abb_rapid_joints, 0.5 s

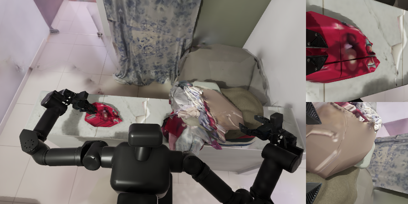R joints 61 -51 -106 -114 -44 55 81, 265 -551 300, 70 40 -59, 49 -87 -1, 103. L joints 37 84 37 -103 29 5 -82, 355 377 72, -2 -55 -83, -100 2 2, 14. Camera -179 -43 1240, 48 1 -88, 7 -100 2
T_ROB_R: MoveAbsJ [60.8,-51.3,-106.1,-114.1,-44.4,54.8,81.0], vmax, fine, tool0;
T_ROB_R: g_MoveTo 103.0;
T_ROB_L: MoveAbsJ [37.0,83.7,37.0,-102.9,28.9,4.9,-82.4], vmax, fine, tool0;
T_ROB_L: g_MoveTo 13.8;

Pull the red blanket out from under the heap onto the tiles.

T_ROB_L: MoveAbsJ [36.8,81.8,38.3,-93.9,27.3,-3.0,-87.4], vmax, fine, tool0;
T_ROB_L: g_MoveTo 0.0;
